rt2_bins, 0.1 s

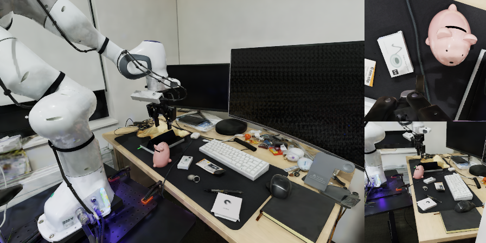R 338 -36 190, 7 2 -100, -6 100 2, 64. Camera -214 -557 488, 75 56 -35, 59 -81 -4

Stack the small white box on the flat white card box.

0 132 118 117 127 129 134 70
